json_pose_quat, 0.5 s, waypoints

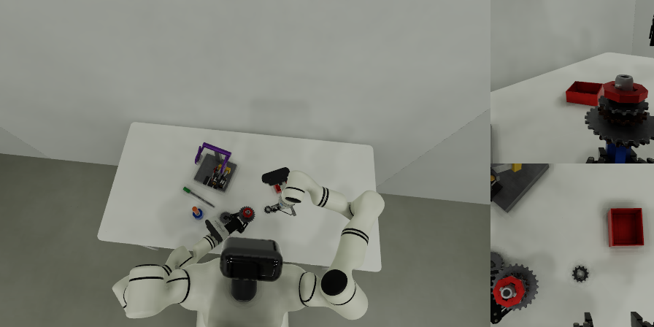R 288 -141 172, 7 1 -100, 34 -94 1, 48. L 271 3 57, 61 -67 -43, -76 -65 -6, 24. Camera 19 3 1282, 38 0 -92, 3 -100 1
{"right": {"position": [0.288, -0.141, 0.172], "rotation": [0.002, 0.984, 0.172, 0.034], "gripper": 0.048}, "left": {"position": [0.271, 0.003, 0.057], "rotation": [0.199, 0.761, -0.368, 0.496], "gripper": 0.024}}

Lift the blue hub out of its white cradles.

{"right": {"gripper": 0.049}, "left": {"position": [0.268, -0.014, 0.020], "rotation": [0.240, 0.746, -0.348, 0.514], "gripper": 0.000}}
